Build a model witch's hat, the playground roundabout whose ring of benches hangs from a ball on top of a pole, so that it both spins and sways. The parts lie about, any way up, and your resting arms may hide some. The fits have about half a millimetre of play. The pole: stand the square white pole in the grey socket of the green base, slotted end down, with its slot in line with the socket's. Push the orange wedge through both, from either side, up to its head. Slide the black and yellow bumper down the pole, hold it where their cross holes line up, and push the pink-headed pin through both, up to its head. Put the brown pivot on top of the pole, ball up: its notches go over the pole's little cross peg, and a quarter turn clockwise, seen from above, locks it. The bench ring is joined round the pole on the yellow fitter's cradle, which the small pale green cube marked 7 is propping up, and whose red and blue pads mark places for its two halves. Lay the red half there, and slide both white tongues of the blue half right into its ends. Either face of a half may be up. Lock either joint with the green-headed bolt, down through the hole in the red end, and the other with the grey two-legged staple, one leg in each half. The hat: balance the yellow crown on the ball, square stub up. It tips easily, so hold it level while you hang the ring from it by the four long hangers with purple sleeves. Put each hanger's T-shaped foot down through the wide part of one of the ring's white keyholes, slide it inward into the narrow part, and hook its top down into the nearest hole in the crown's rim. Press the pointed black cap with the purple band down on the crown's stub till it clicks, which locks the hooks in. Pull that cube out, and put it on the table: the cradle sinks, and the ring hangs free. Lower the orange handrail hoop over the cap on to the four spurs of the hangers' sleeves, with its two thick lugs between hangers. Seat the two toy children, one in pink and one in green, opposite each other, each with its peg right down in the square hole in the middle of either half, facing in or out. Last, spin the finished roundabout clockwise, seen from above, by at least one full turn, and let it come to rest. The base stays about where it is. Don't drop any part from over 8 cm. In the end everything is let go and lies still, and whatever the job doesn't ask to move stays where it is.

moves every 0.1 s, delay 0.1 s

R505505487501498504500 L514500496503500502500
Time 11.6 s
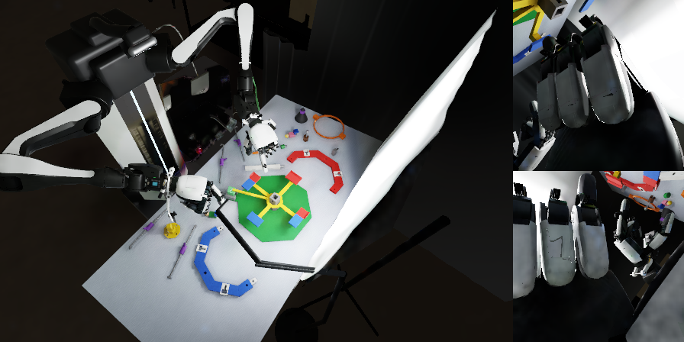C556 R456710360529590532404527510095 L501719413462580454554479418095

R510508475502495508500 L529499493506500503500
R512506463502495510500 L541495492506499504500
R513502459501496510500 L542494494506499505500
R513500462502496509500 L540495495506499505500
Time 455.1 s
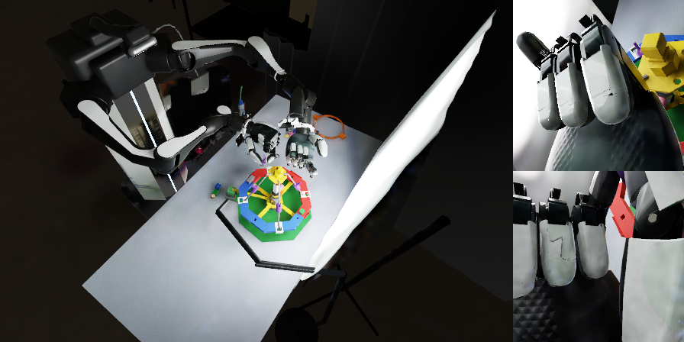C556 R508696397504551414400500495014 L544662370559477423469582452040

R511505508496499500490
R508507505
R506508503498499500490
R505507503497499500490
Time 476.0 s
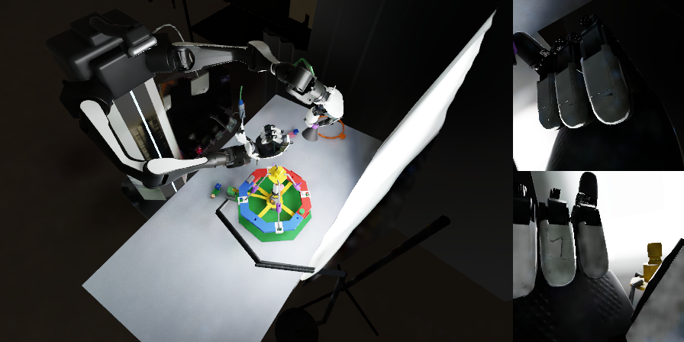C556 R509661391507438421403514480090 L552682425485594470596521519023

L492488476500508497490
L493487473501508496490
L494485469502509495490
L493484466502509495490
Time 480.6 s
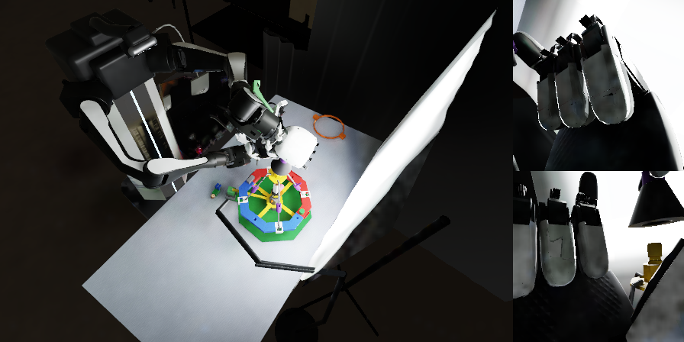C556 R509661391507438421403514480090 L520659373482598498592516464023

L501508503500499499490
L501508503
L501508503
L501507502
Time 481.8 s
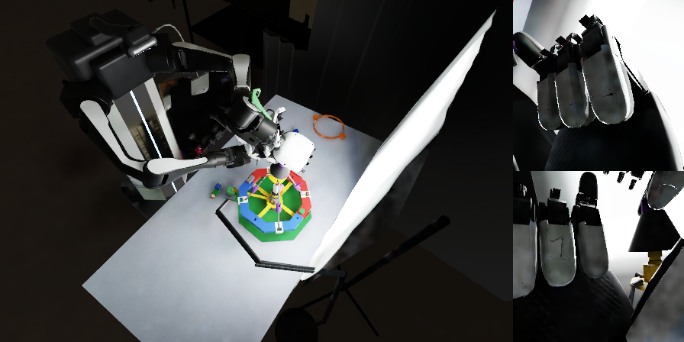C556 R509661391507438421403514480090 L519667374483599498592515464023

L500507502
L500507502
L501507502500500499490
L501507502
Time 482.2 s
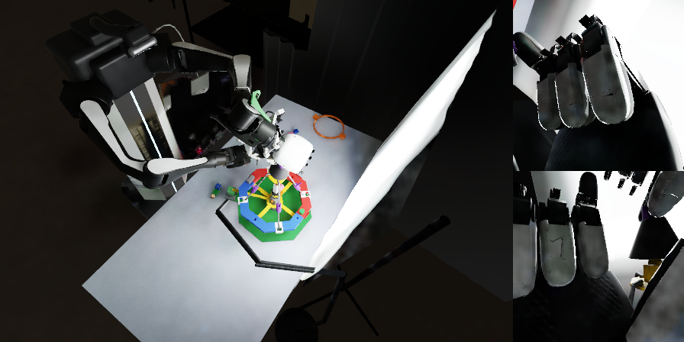C556 R509661391507438421403514480090 L519669374483599498592515464023

L500507502
L500507502
L500506502
L500505503499500499490
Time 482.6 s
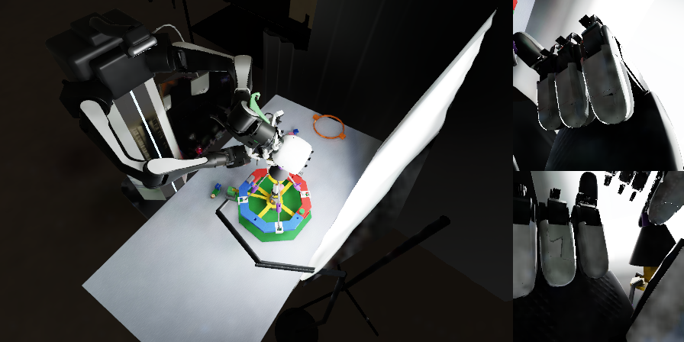C556 R509661391507438421403514480090 L519670375484599497592514464023

L500505504499500498490
L499505504499500498490
L499506504
L499506504499500499490
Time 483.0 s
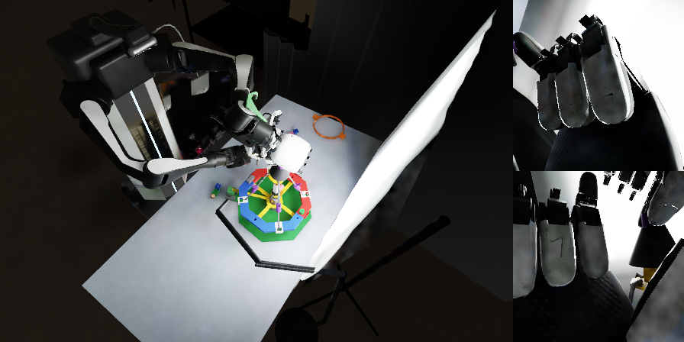C556 R509661391507438421403514480090 L519670375488599494593510464023

L499506504
L499507504499500499490
L499507504
L499508504499500500490
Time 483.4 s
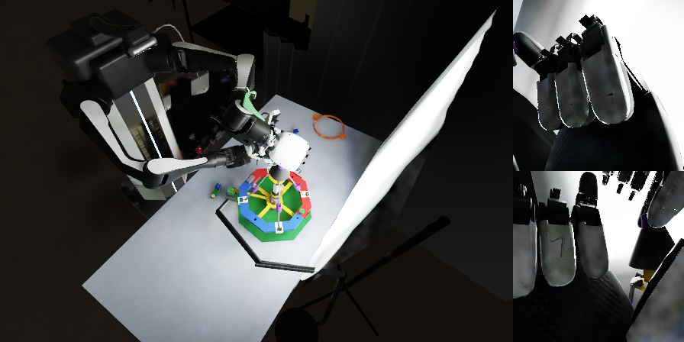C556 R509661391507438421403514480090 L518671375490599492593506464023

L499508504499500499490
L500500500
L500500500
hold
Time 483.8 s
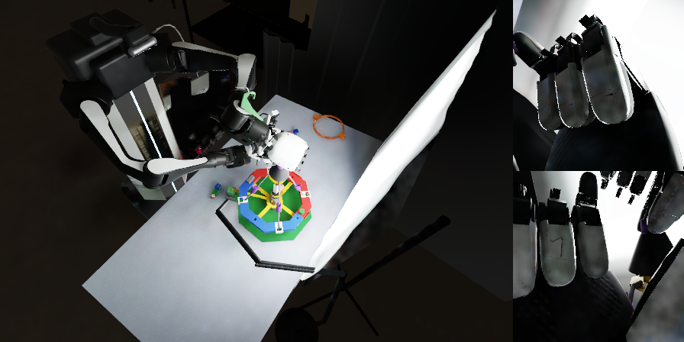C556 R509661391507438421403514480090 L518672376491599491593505464023

L500502501
hold
L500502501499500500490
L499502502498500499490
L499501502
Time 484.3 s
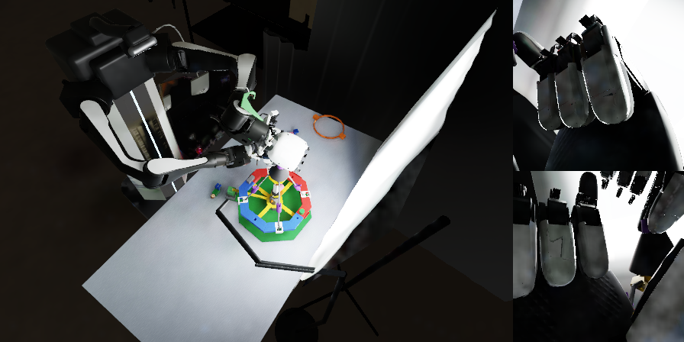C556 R509661391507438421403514480090 L518672376491599490593505464023

L500501503498500498490
L500501502
L500502503498500499490
L500501502498499499490
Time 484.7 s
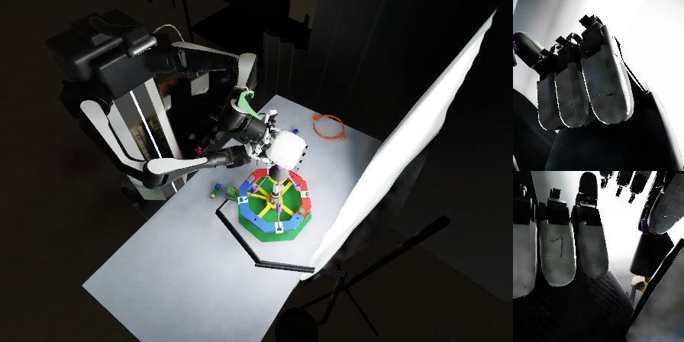C556 R509661391507438421403514480090 L517672376493599487593502463023

L500501503498499498490
L499501502
L499501502498500499490
L500501502498500499490
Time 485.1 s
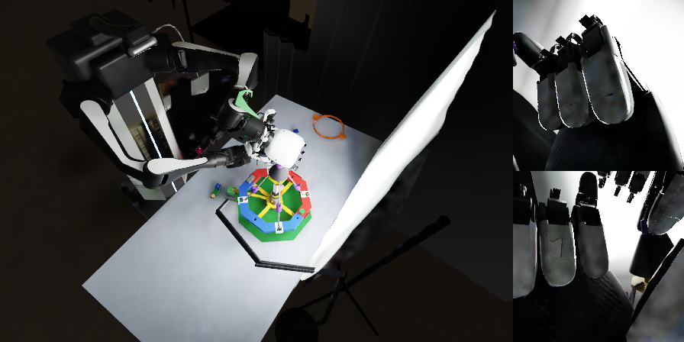C556 R509661391507438421403514480090 L517672377495599484593499464023

L500501503498500498490
L500501503
L499501502498500499490
hold
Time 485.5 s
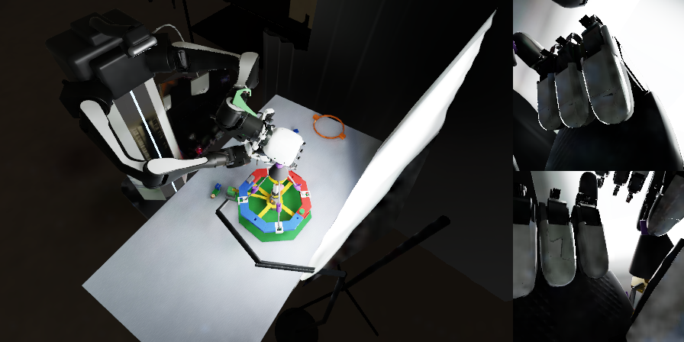C556 R509661391507438421403514480090 L517672377497598482593497464023

L501501501
L501501501
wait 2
L500503501
L499505502
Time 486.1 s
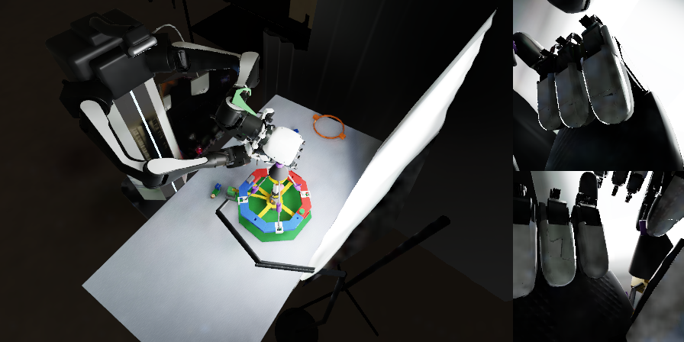C556 R509661391507438421403514480090 L517672378497598480593496464023

L499506502501500501490
L499506502
L498506502
L498506502501500502490
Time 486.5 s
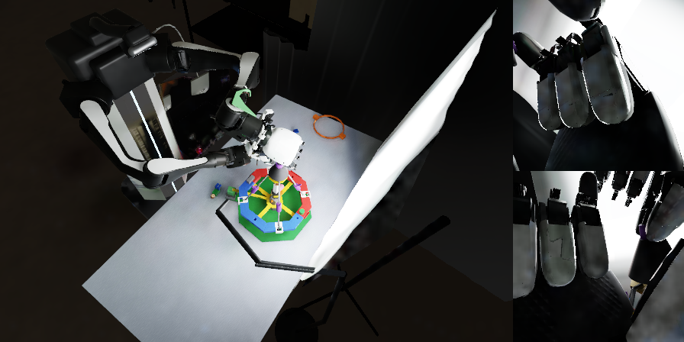C556 R509661391507438421403514480090 L517673378497598481593496464023

L498505502
L499505502
L499504501
L499506502501499501490
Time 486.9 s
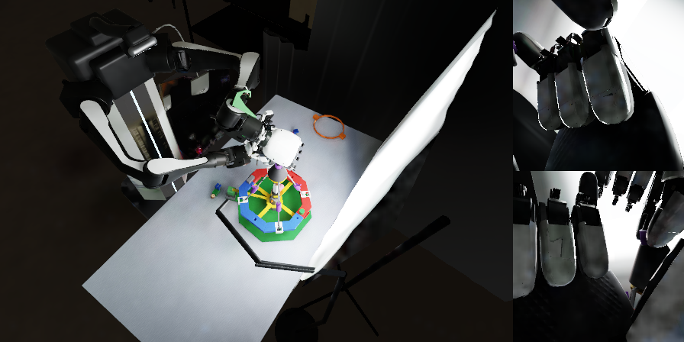C556 R509661391507438421403514480090 L516674378496598481593497464023

L498507502
L497508503502500502490
L497509503502500503490
L497511503502500503490
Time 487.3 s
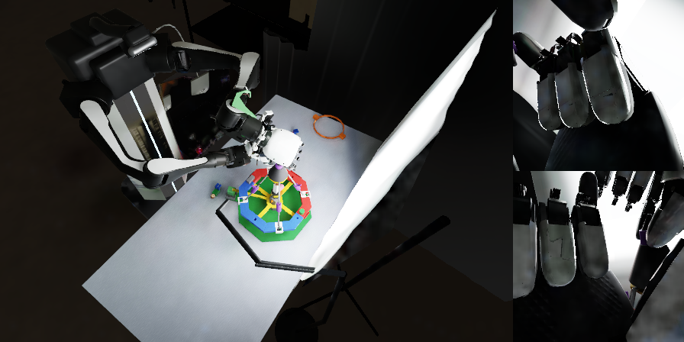C556 R509661391507438421403514480090 L517675378497598481593496464023

L497512504502499503490
L496513505503499503490
L496513505503500504490
L496513505503500504490
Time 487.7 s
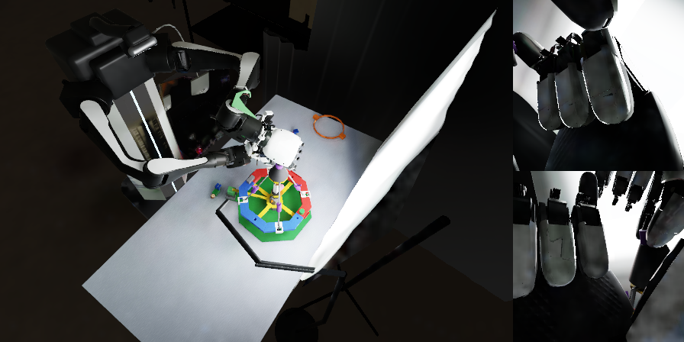C556 R509661391507438421403514480090 L517675378497598480593495464023

L496513505503499504490
L500500500500500500490
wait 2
L499502501
R504502504502496504500 L500502501500500501522
R507503508504492508500 L500502501500500501522
R508504514505488511500 L500502501501500501518
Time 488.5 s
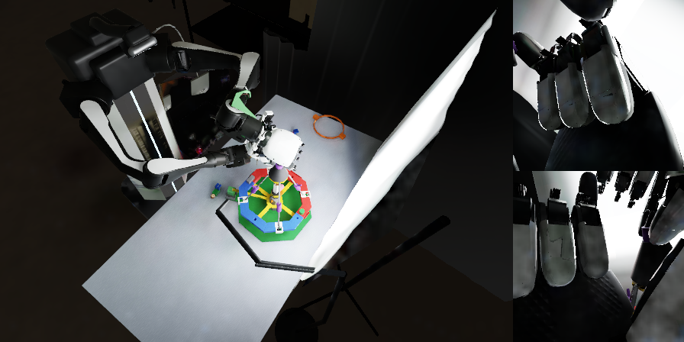C556 R510662392511440421403511478090 L517675378497598480593496464026

R507504516505486512500 L501499500500500499510
R506505517505485512500 L499484498499500499507
R504506518505485512500 L497470497500500500506
R501506517504486511500 L508464501497500502505
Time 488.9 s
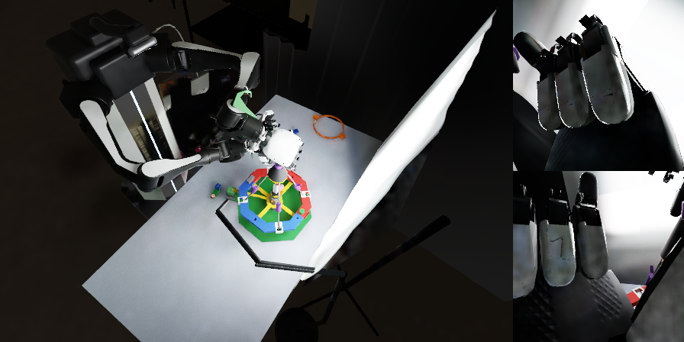C556 R513665399535450421408497461090 L517674379496598482593497465034

R499505516504487510500 L517466504494501504500
R499504511503490508500 L518477507495501505500
R498504510503491507500 L525481511495500505500
R497505511503490508500 L530482511493502506500
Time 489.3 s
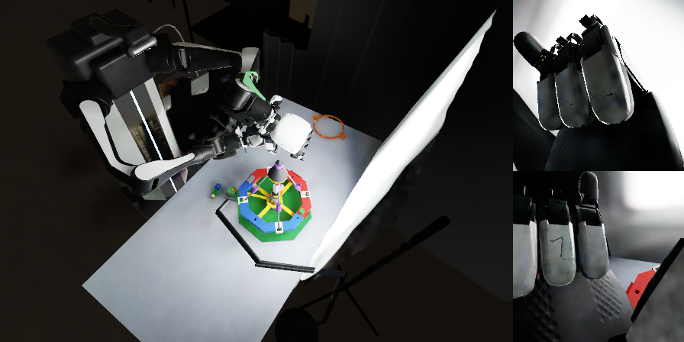C556 R514667406554460426417488446090 L521662380491597478592500462034

R497505511502490508500 L530484510493502505500
R495507511502488509500 L520489508495500503500
R494510511503487511500 L508496503
R493513507502486513500
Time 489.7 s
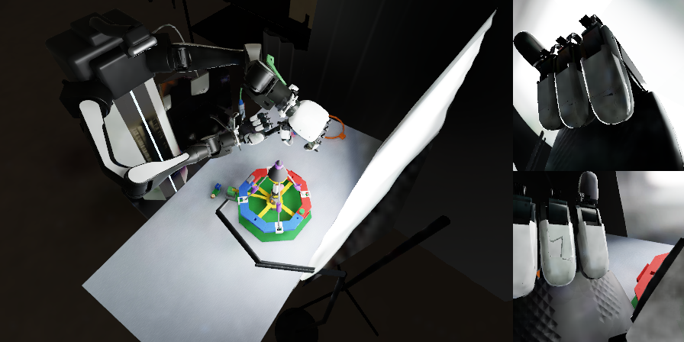C556 R513671411569470434428482433090 L531657384485595471592502461034

R493515503501487514500 L499499498
R492518492500489516500 L499499499
R492521483500491517500 L499499499
R491523474500493517500
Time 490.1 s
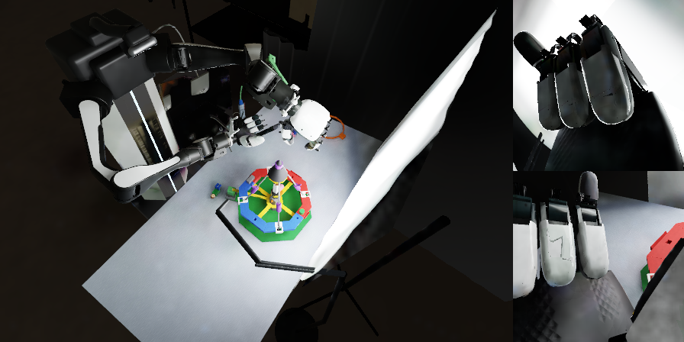C556 R511678414585489448447471420090 L531657384485595471592503461034

R490524468499495518500
R492515474498499511500
R489513475499500511500
R485518475501498515500
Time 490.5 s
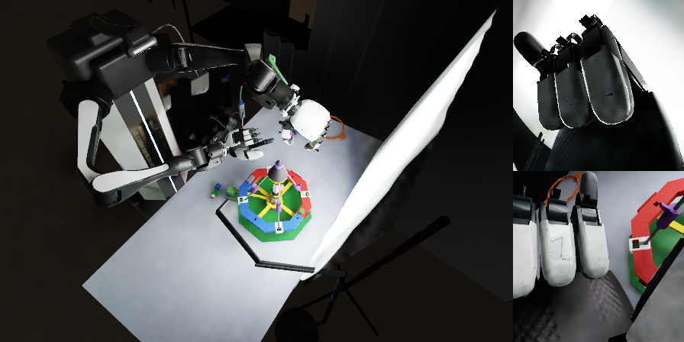C556 R507687405588508453459462417090 L531657384485595471592503461034

R488514483500498512500
R485512479501499512500
R480514479502498515500
R474517478503496518500
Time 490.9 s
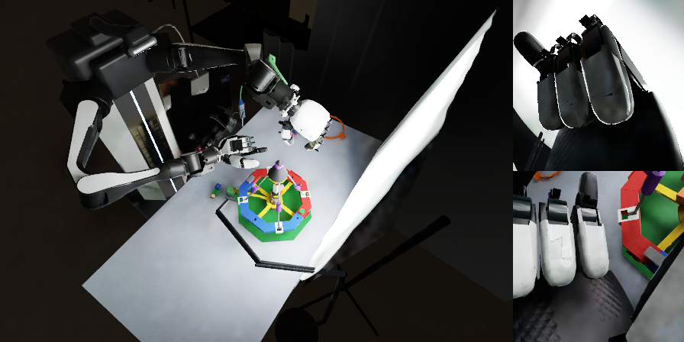C556 R502693400587526457471458414090 L531657384485595471592503461034

R473515475504497518500
R474513470506498518500
R475511468506498517500
R478509463507499516500
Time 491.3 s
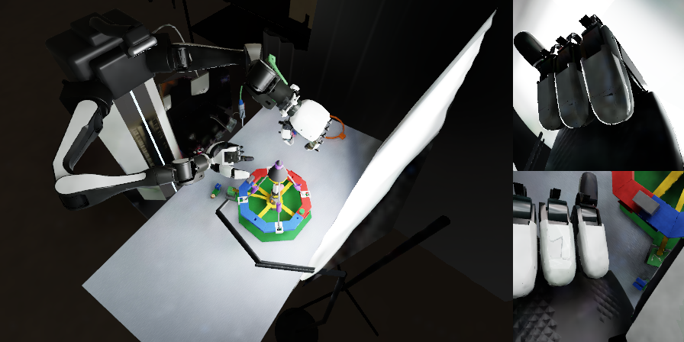C556 R491700393579551466487460409090 L531657384485595471592503461034

R482508458508500515500
R488505466506501510500
R490504465505502509500
R489505464506503510500
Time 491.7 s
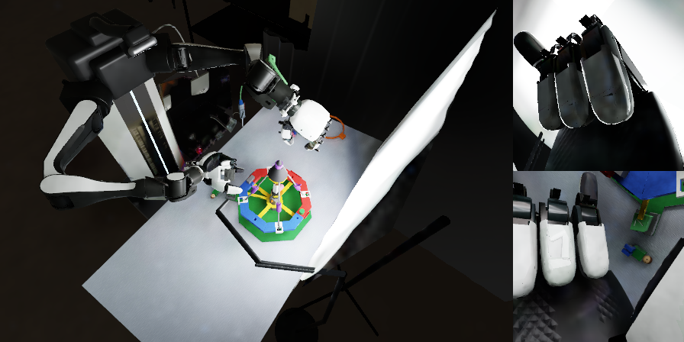C556 R484703381568568473495467406090 L531657384485595471592503461034

R489505463507503510500
R490508460507504511500
R490511459507504512500
R491511462506504511500
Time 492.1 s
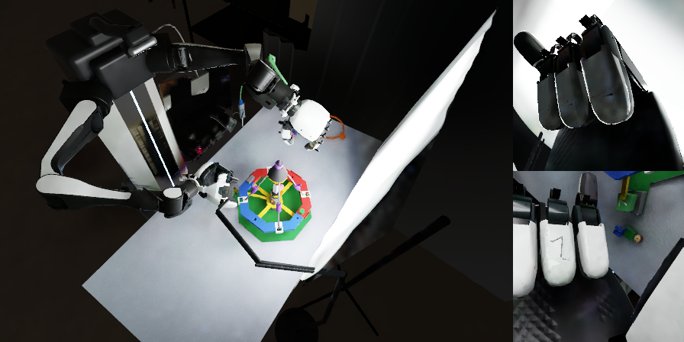C556 R480706369557579479497477403090 L531657384485595471592503461034

R491515465505505512500
R491519467506505514500
R494517475505503511500
R496524481504504512500
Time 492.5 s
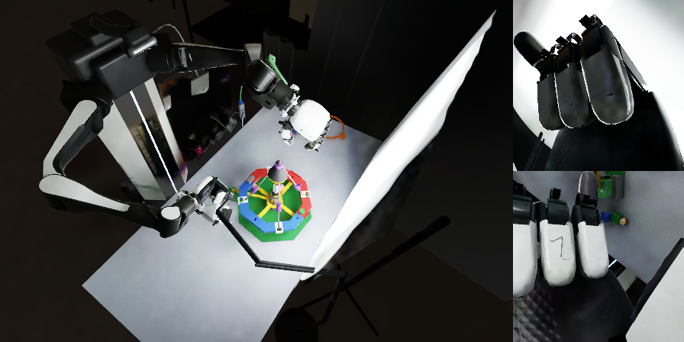C556 R476711356542589483494484401090 L531657384485595471592503461034

R495532486505505516500
R496524494503502512500
R499526502503501511500
R499530507503502513500
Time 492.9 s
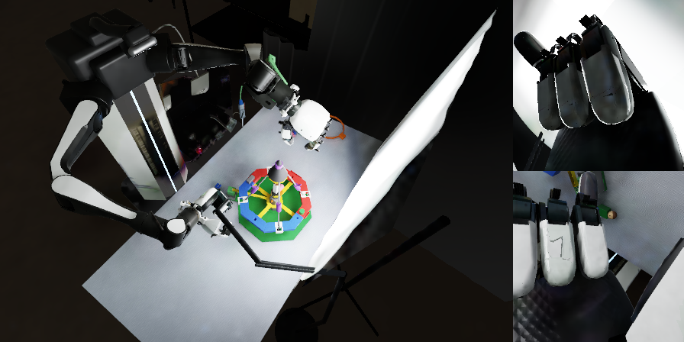C556 R474720351526596487490489401090 L531657384485595471592503461034

R499531510503501512500
R499527511502500509500
R498523510501500508500
R498519509501500507500
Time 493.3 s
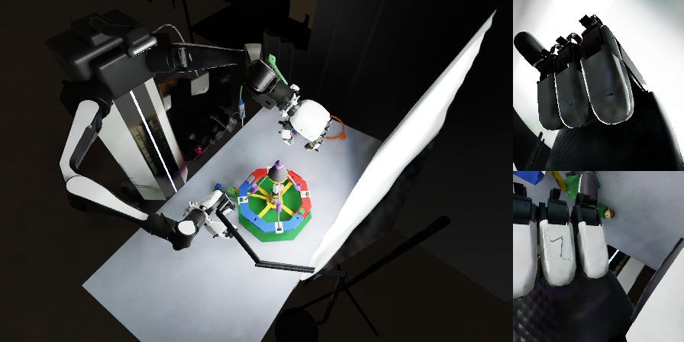C556 R473729354512599490490491401090 L531657384485595471592503461034

R499515508501500505500
R500512506501500504500
R499510505501500504500
R499509505500500503500
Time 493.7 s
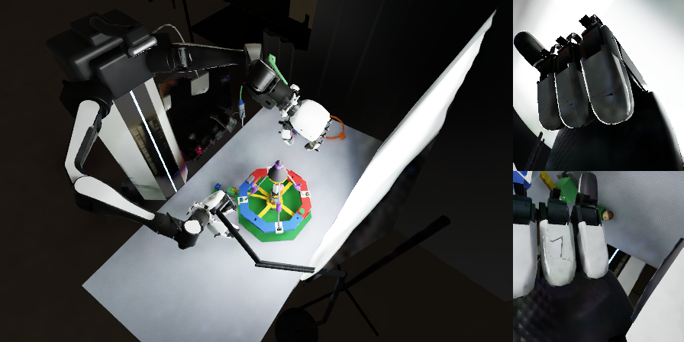C556 R473734356505599491490492401090 L531657384485595471592503461034

R499509505500500503500
R499509505501500503500
R499508504
R499506502
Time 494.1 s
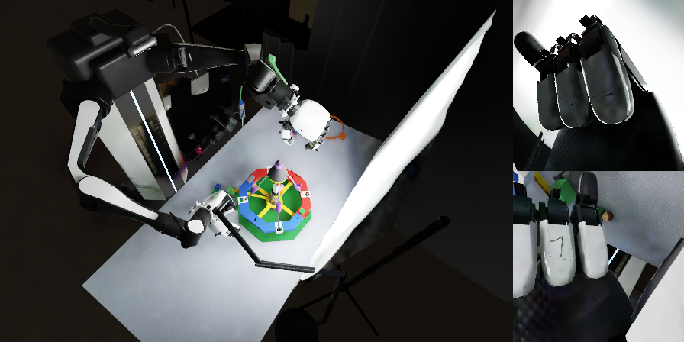C556 R473737358502600492490492401090 L531657384485595471592503461034

R499503501
hold
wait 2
R495497487496503500500 L488506507502503502508
R491492474493505498500 L477512515503505505508
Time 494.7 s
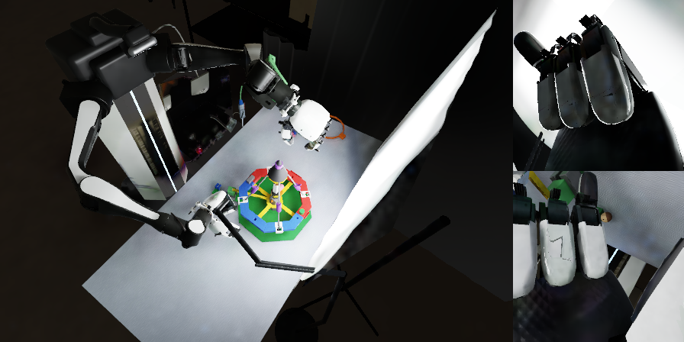C556 R472738358501600492489492401091 L530657384484595472592503460035

R492492477494504498500 L481510512502504504507
R490491473494505498500 L484511515502504503508
R489491468492506497500 L480514519502505503508
R487491467492506497500 L475516520503505504507
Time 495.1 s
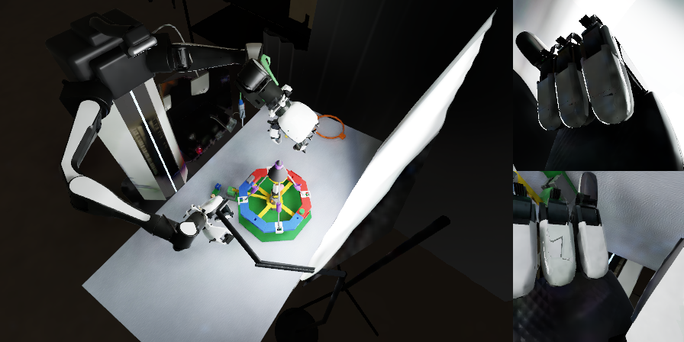C556 R469736349502599484484484403091 L521661388478595477588509453039

R486490464492507497500 L475518519502505502508
R485489463491507497500 L474520518501505500507
R486489464491506497500 L474522518501505499506
R491492477495504498500 L474524515501504498507
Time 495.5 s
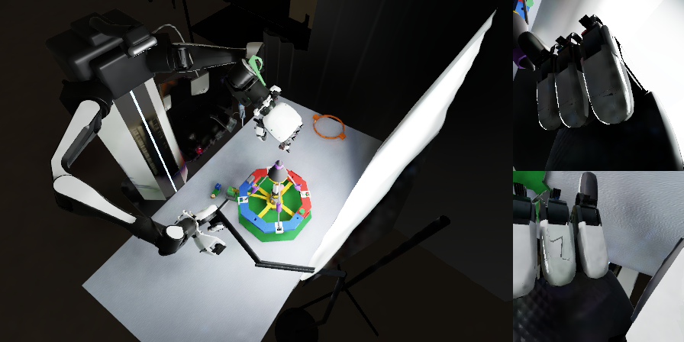C556 R464733337503596473476474406091 L511668394474594479584511447043

R496496490498502499500 L475526512500504497507
R499498497 L477525510500504497506
L477527509500502498507
L477528507500501499506
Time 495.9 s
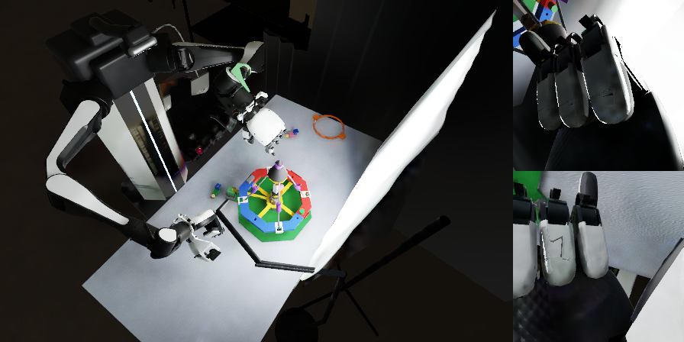C556 R462732333503595470473471408091 L501677398476595480582509443046

L477528507501502499505
L477527506501502499506
L476528506501502499506
L475528505501502499506
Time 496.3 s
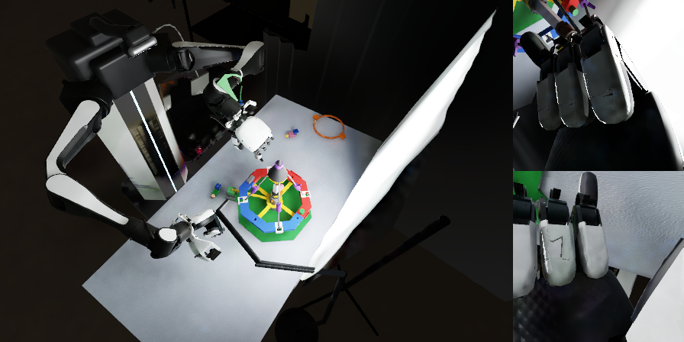C556 R462732333503595470473472408091 L492688400476595479581508442048

L475528506502502499507
L476529506502502499506
L476528506501503500506
L476529505501503499507
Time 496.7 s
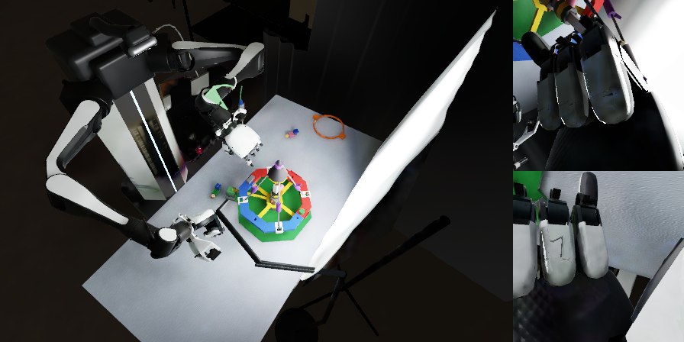C556 R462732333503595469473471408091 L484699402476595480581508442050

L477530505501503499507
L477529504501504499506
L477529504501505499507
L477531504501505500506
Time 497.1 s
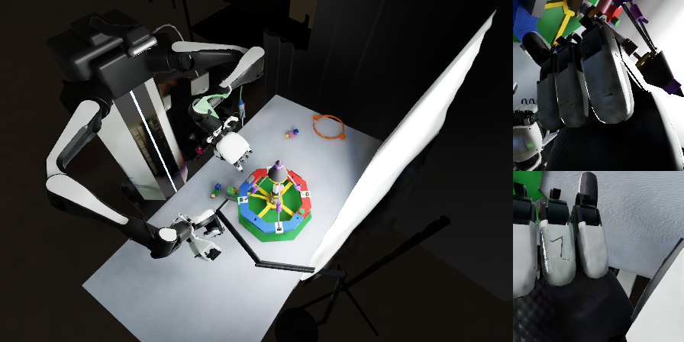C556 R462732333503595469473471408091 L476710403477595480579507440053

L477531504501505500506
L477530505501505501506
L476529505501505502505
L478528505501505502505
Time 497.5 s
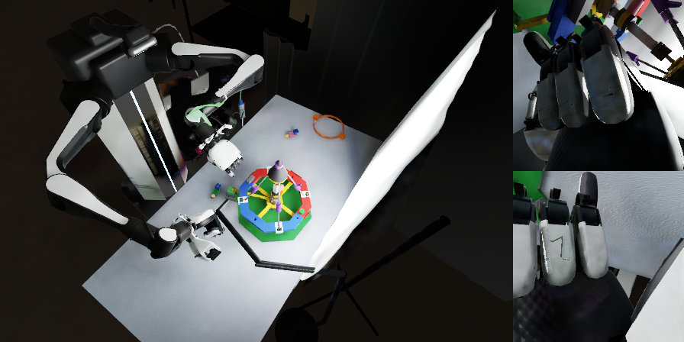C556 R462732333503595469473471408091 L468721405475595481576507436055

L485518503500504501505
L488515503500503501505
L490514503
L490514504501502501500
